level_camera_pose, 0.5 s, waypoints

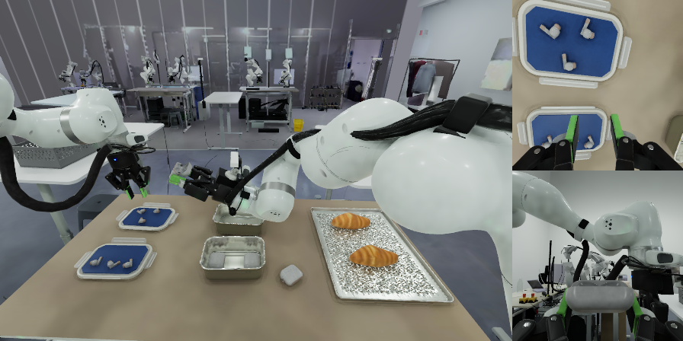R -216 276 543, -89 -44 -10, -11 1 99, 60. L -400 411 649, 13 99 1, 99 -13 10, 36. Camera 575, 0 44 90, 100 -1 0
R446569386411456490489501599060 L400603412513599501599487510036

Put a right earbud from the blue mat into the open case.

R446569386411456490489501599020 L392627419500600500599500511036
